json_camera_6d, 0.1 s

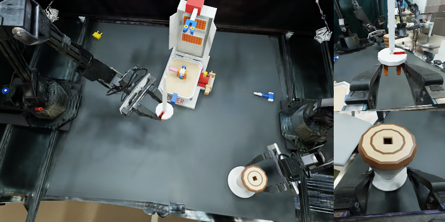R 271 211 729, -83 40 39, -28 -90 33, 66. L -12 5 708, 82 53 -20, -57 76 -32, 34. Camera 802, 1 -38 -93
{"right": {"position": [0.271, 0.211, 0.729], "rotation": [-0.480, -0.168, -0.861, -0.277, -0.902, 0.330], "gripper": 0.066}, "left": {"position": [-0.012, 0.005, 0.708], "rotation": [0.017, -0.378, -0.926, -0.570, 0.757, -0.320], "gripper": 0.034}}

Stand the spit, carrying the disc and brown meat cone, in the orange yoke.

{"right": {"position": [0.264, 0.217, 0.729], "rotation": [-0.480, -0.179, -0.859, -0.275, -0.899, 0.341], "gripper": 0.067}, "left": {"position": [-0.012, 0.005, 0.708], "rotation": [0.017, -0.378, -0.926, -0.570, 0.757, -0.320], "gripper": 0.000}}
